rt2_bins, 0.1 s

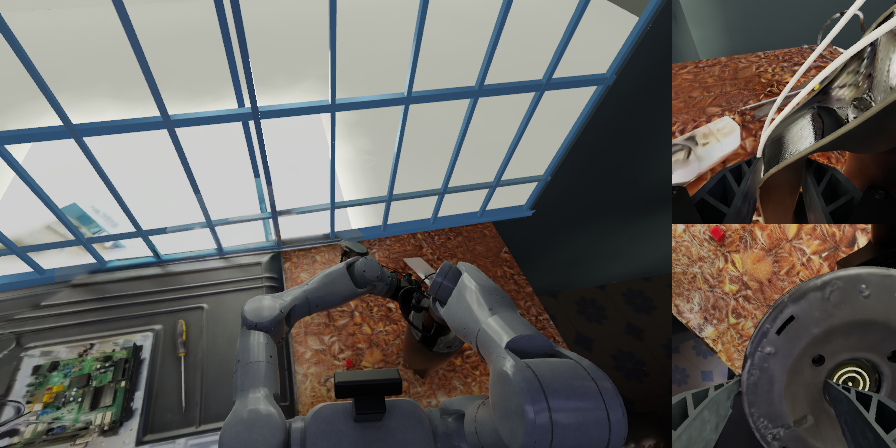R 236 -200 214, 0 -1 -100, 78 -63 0, 56. L 386 -257 86, -17 -85 -50, -98 19 0, 24. Camera -99 68 1090, 63 -4 -77, -6 -100 1

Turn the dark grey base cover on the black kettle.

0 127 125 128 128 128 144 206 128 128 128 128 128 128 255
